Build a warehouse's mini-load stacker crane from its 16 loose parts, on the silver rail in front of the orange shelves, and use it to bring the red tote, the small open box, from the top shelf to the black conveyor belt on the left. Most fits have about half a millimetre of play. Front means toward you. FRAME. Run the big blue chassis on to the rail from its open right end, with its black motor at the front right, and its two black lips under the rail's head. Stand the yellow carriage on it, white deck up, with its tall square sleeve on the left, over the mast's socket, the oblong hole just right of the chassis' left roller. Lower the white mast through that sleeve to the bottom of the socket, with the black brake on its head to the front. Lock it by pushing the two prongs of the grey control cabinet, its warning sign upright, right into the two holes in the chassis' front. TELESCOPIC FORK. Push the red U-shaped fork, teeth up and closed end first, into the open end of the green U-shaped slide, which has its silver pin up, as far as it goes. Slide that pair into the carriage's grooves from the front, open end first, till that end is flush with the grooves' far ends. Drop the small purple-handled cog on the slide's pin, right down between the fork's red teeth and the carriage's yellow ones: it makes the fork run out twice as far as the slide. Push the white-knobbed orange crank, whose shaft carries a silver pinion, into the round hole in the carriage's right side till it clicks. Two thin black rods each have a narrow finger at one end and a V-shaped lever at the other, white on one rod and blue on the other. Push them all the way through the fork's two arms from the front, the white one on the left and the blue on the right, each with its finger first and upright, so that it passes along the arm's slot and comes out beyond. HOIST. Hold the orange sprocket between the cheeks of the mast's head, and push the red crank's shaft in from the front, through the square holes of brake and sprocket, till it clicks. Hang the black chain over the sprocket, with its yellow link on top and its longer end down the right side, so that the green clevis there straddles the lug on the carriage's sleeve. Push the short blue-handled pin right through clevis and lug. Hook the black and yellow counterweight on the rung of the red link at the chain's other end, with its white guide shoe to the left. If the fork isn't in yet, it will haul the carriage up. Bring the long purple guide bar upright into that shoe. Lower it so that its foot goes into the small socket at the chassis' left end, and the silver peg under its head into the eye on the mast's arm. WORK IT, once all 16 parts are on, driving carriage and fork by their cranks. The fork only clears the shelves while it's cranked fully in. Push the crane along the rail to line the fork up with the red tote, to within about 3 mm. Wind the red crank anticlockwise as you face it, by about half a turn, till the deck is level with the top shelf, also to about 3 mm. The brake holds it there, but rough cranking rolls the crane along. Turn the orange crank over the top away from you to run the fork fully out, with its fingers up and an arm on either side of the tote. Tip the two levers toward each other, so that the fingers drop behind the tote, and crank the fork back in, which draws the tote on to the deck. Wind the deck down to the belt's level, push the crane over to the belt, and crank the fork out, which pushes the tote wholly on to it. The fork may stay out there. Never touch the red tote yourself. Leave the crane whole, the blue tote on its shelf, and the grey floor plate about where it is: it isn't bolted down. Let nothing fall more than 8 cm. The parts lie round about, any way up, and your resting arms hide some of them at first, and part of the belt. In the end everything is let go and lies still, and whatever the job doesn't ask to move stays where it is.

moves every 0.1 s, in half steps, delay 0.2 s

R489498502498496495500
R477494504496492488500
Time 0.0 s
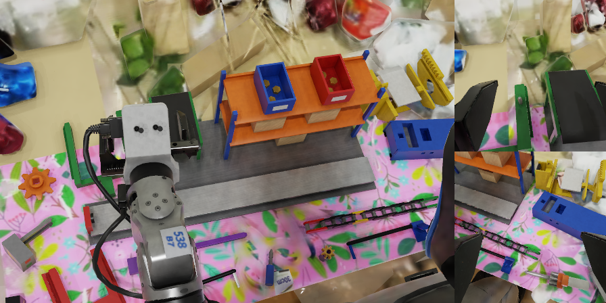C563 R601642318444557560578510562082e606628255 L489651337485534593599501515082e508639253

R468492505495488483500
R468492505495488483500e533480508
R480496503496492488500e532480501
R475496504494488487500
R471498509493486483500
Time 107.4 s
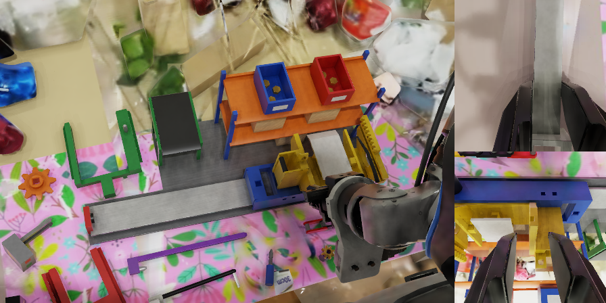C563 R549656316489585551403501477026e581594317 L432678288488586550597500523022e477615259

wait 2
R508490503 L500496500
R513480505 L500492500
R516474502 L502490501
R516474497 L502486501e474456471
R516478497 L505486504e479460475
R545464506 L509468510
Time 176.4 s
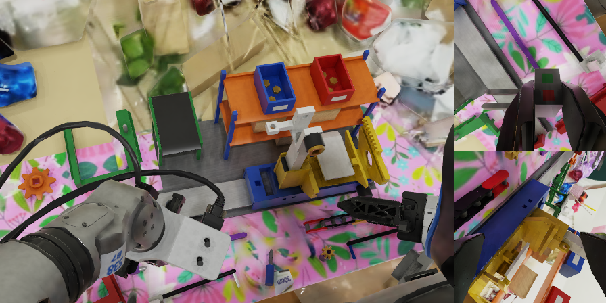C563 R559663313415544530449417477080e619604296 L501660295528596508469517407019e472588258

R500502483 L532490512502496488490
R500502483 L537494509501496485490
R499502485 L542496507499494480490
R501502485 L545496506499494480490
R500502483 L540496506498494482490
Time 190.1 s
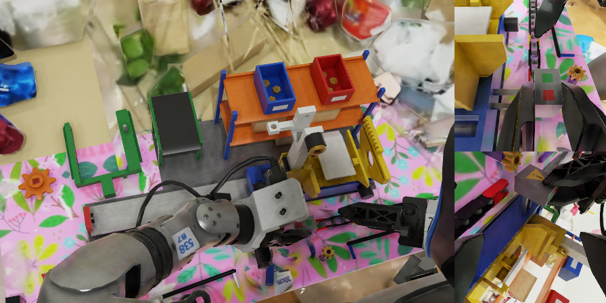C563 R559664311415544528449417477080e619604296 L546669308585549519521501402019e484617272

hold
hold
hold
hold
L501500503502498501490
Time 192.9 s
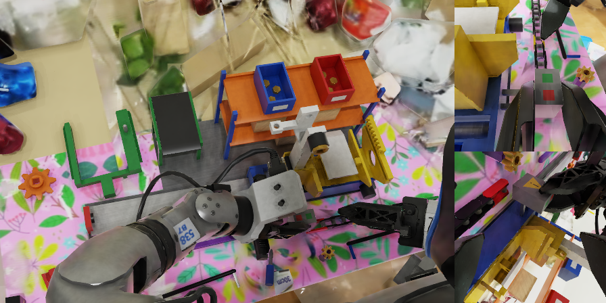C563 R559664311415544528449417477080e619604296 L546669310586548517519501402019e485618273

L501500498
L501500496
L502500494
L502500494
L502500494
L502500494
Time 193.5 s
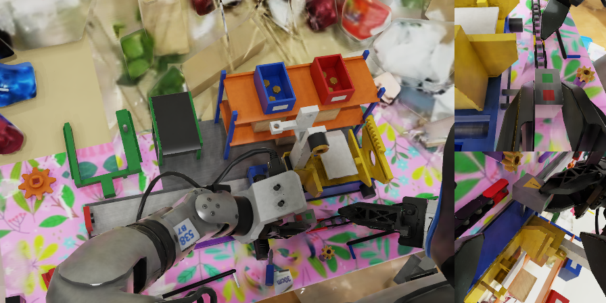C563 R559664311415544528449417477080e619604296 L546669310586548518520501402019e485618273

L502500494
L502500494
L502500494
L501500496
L501500496
L501500496
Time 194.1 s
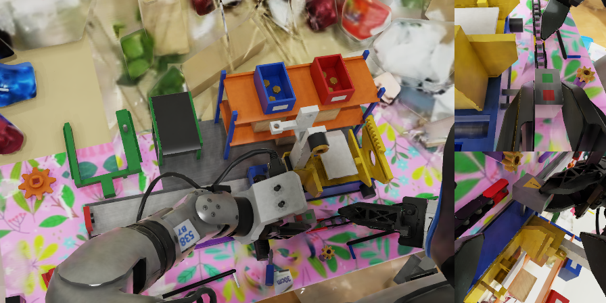C563 R559664311415544528449417477080e619604296 L546669310586548518520501402019e485618273

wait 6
L501500498498498499490
L502500501
L503498503498494499490
L502500505498494499490
L500498511498494499490
L498500518
L496500522
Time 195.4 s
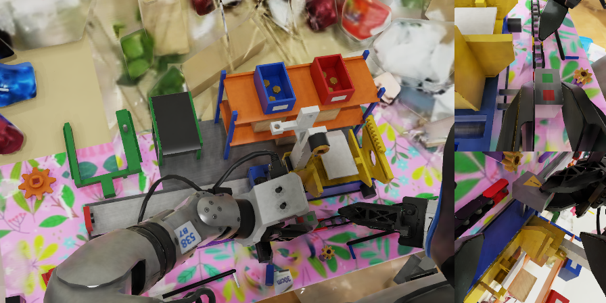C563 R559664311415544528449417477080e619604296 L547669310586547519521500402019e485618273

L493500525
L491500524501494503490
L500500500500500500490
hold
hold
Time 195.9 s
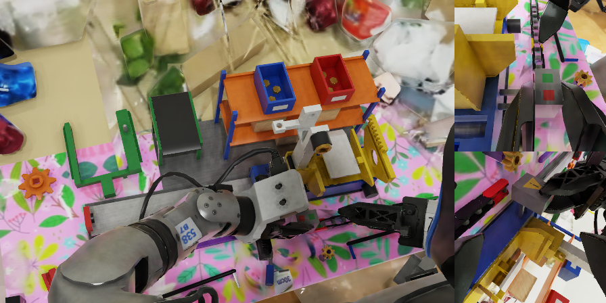C563 R559664311415544528449417477080e619604296 L547668310587547516519499402019e485618273

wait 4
L499500504
L500502506502498501490
L499502508
L498502510
L495502515
L493502519
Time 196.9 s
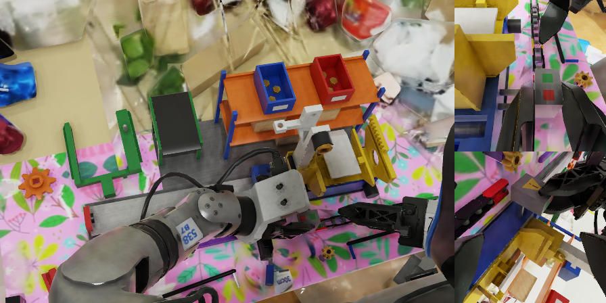C563 R559664311415544528449417477080e619604296 L547668310587546517519499402019e486618273

L500500500500500500490
hold
hold
hold
hold
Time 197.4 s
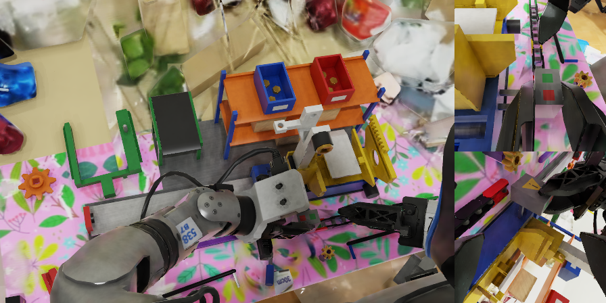C563 R559664311415544528449417477080e619604296 L547668310587546516519499402019e486618273

L500500500
L501500496
L501500496
L502500494
L501500496
L501500496
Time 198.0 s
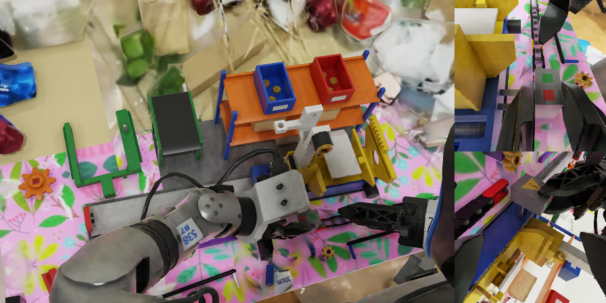C563 R559664311415544528449417477080e619604296 L548668310587546517520499402019e486618273

L501500496
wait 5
L501500498
L502500501500500500490
L501500503500498500490
L503502503502496501490
L502502505501494503490
L502502507501494503490
L500502513
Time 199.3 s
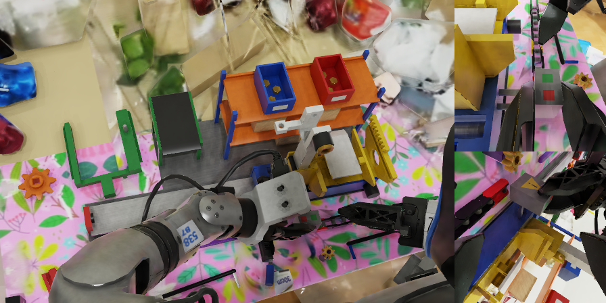C563 R559664311415544528449417477080e619604296 L548668310587546518521500402019e486619273

L496500518
L494502523
L500500500500500500490
L500500500500500500490
hold
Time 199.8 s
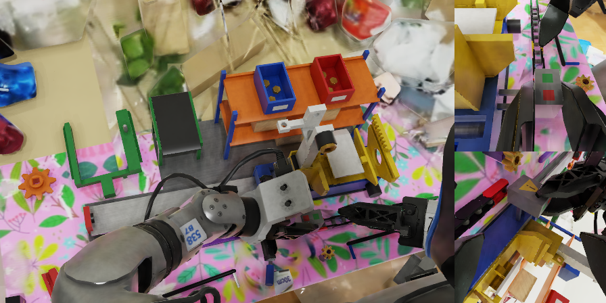C563 R559664311415544528449417477080e619604296 L549668310587546517520500402019e486619274

L499500504
L498500506
L498500506
L497502508502496501490
L497502509
L495500513
L495500515
L493502519
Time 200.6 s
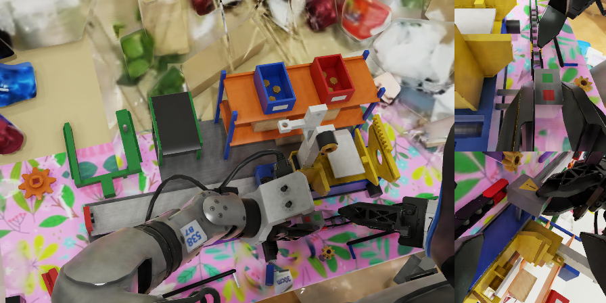C563 R559664311415544528449417477080e619604296 L549668310587546517520499402019e486619273

L494502523
L491502524
L500500500500500500490
hold
hold
